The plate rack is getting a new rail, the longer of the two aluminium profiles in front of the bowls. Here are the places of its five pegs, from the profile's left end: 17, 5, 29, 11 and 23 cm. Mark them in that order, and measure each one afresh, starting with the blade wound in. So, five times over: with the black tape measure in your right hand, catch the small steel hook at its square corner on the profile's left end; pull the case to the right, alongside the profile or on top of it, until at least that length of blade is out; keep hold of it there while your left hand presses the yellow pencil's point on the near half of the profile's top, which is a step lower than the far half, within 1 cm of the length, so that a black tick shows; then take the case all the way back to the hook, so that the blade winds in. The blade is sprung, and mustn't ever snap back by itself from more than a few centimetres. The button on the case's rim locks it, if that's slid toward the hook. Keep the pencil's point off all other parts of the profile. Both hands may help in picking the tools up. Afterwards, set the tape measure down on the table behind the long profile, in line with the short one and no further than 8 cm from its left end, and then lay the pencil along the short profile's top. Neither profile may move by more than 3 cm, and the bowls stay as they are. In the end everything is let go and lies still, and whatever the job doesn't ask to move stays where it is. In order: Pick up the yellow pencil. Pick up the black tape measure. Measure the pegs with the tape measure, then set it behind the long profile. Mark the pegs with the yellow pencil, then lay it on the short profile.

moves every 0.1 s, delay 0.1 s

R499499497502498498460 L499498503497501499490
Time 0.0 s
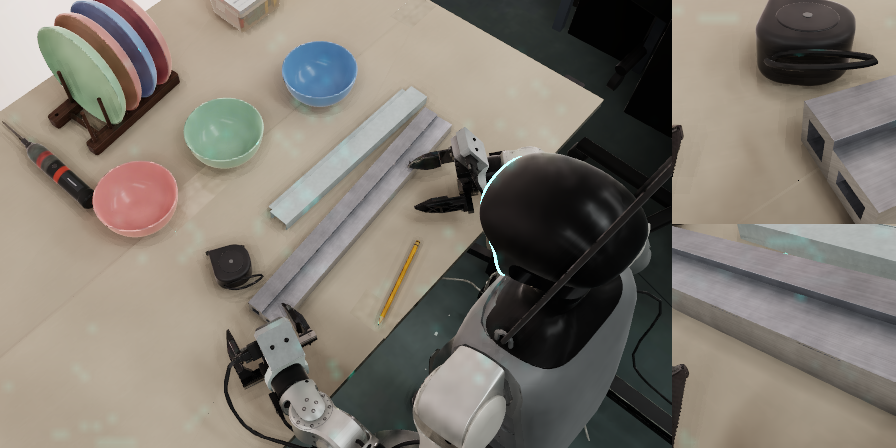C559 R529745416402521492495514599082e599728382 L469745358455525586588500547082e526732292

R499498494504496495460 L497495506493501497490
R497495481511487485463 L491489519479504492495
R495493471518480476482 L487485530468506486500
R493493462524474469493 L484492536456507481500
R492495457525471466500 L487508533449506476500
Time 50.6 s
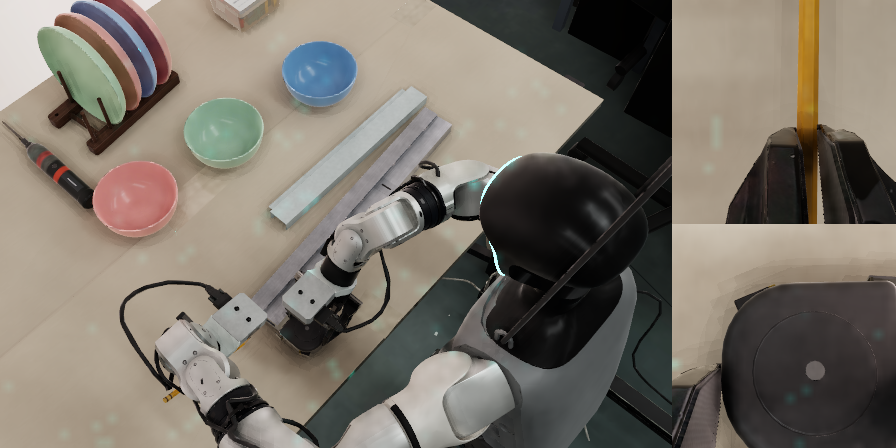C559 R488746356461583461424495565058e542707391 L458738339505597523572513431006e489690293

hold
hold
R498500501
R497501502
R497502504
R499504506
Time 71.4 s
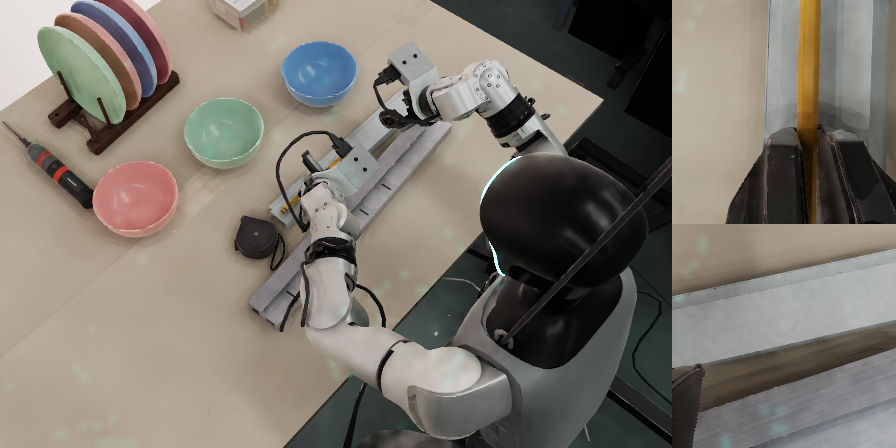C559 R525729443464577553581497559071e571711406 L490748422495571570562557446006e499708344

R497502498 L505498503501502502508
R500500500 L504498502
L504500501
R502500502 L503500501
R501500501
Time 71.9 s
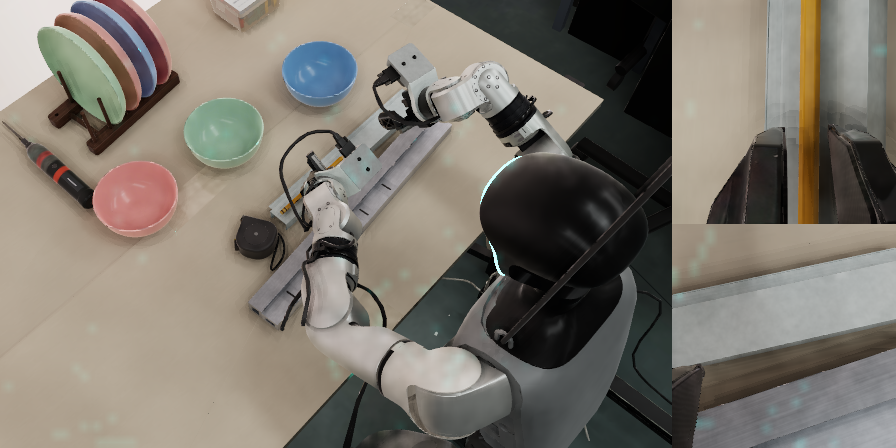C559 R524730442463577552580498560071e572711406 L491748422495570571560559446013e499708344

hold
L500495499
L500491498
L501480493
L499471488
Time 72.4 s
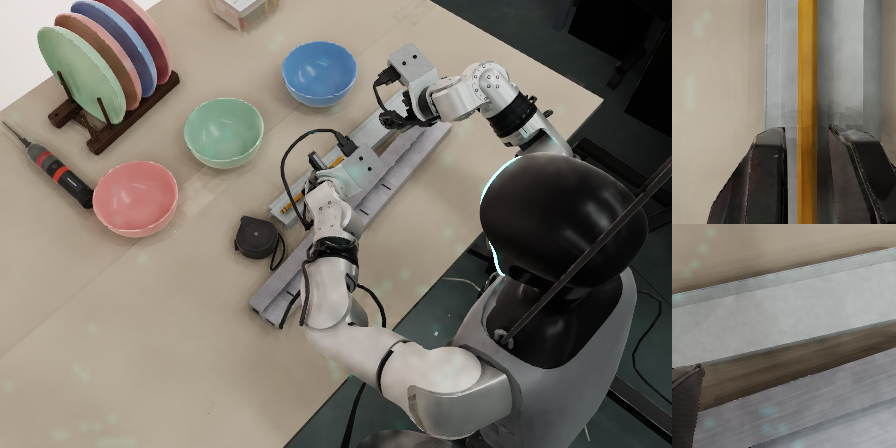C559 R524730442463577552580498559071e572710406 L491746422495571570559559445013e498707342

Re506496502 L500472472501500499517
Re506495503 L502478459501501498517
L503483441501501498509e478507445
R497501497 L503485431e482506435
L502481433504502500500
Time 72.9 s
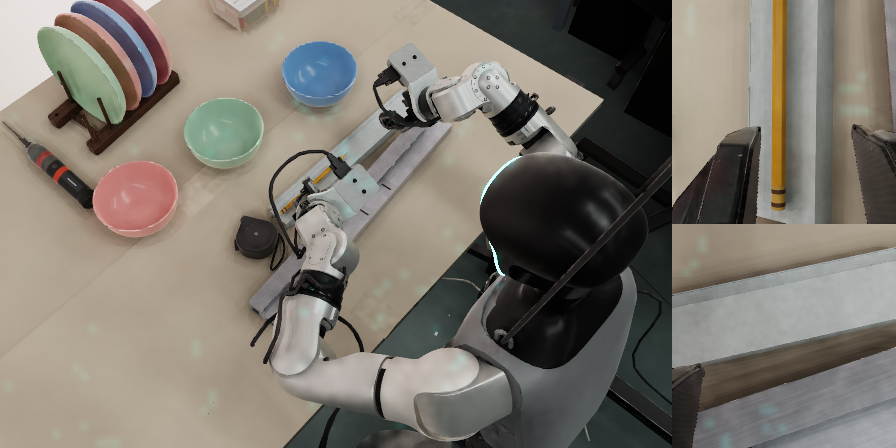C559 R524730442463577552580498560071e573710407 L489740403495573568561557445029e489706327

L502478439504502500500
L504483460504503499500
L504487478503502499500
L503491494503502500500
L500496497
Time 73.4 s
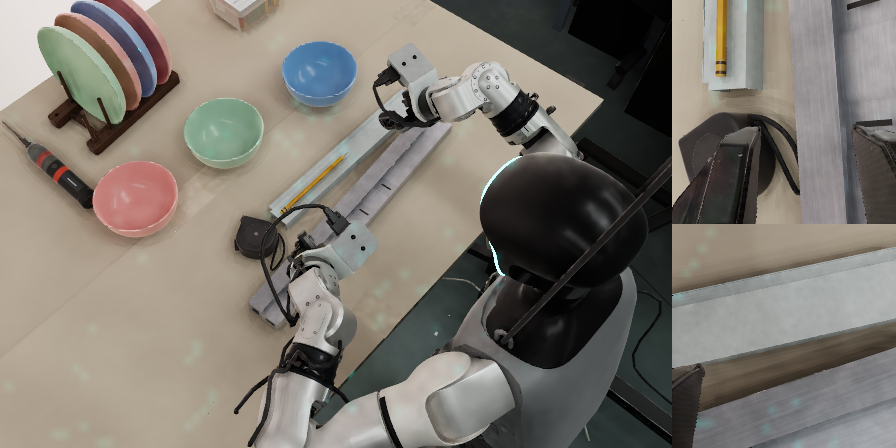C559 R524730442463577552580498559071e573709407 L489734381496571570560558445029e487704305

L499498499
L497499499
L497499499
L497499499
L497499499
L498500499
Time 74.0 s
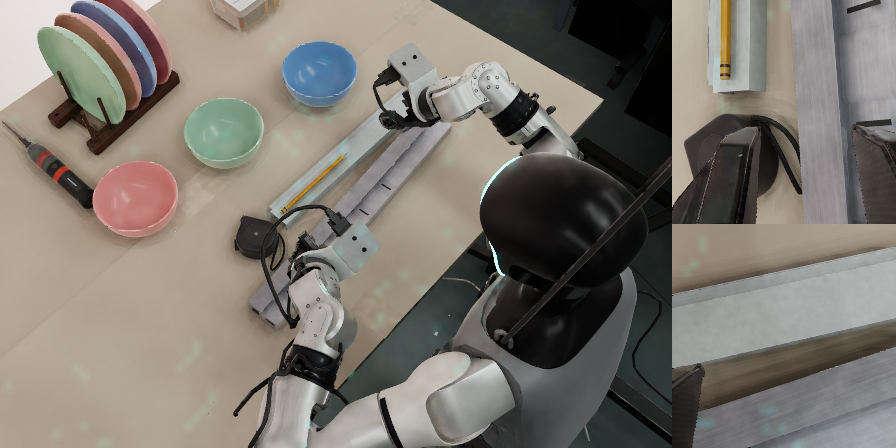C559 R524730442464577552580498559071e573709407 L489734381496570571560559445029e487704304

hold
hold
hold
hold
hold
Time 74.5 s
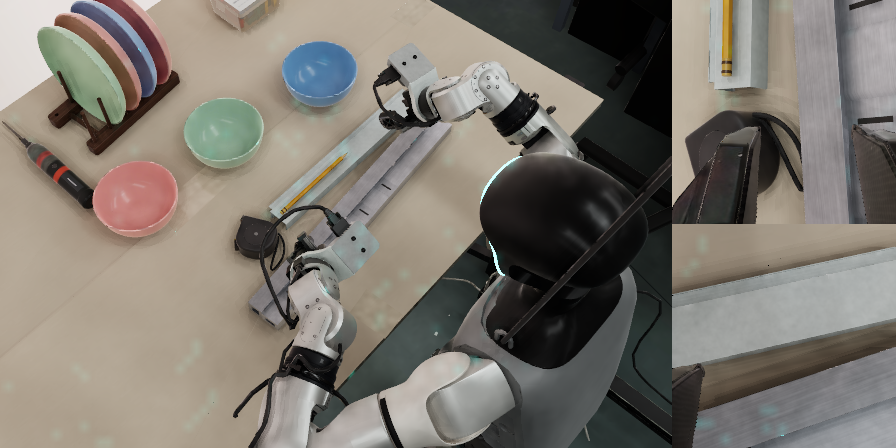C559 R524730442464577552580498559071e573709407 L489734381496570571560559445029e487704304

hold
hold
hold
hold
hold
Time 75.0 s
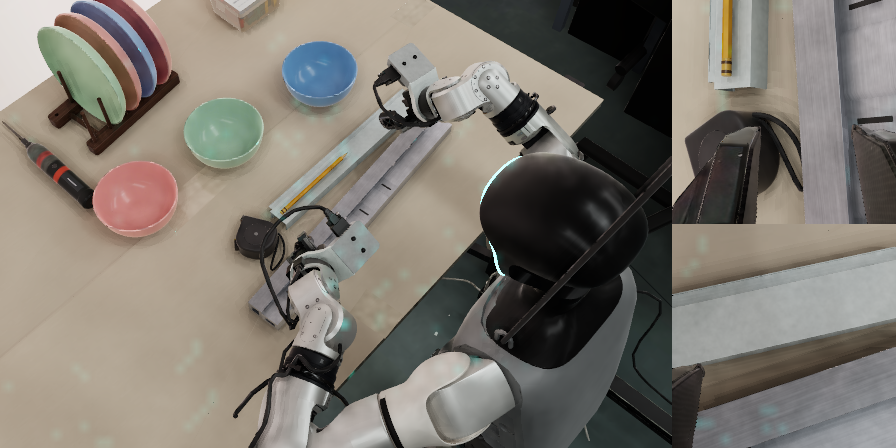C559 R524730442464577552580498559071e573709407 L489734381496570571560558445029e487704304

hold
hold
hold
hold
hold
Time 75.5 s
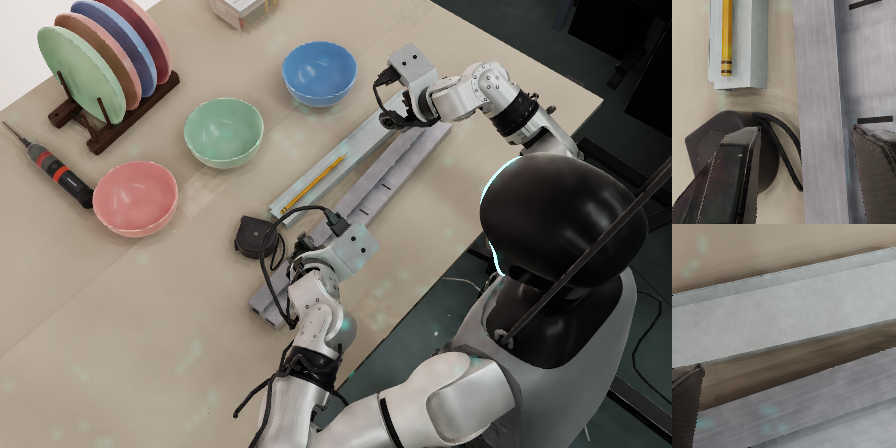C559 R524730442464577552580498559071e573709407 L489734381496570571560558445029e487704304

done
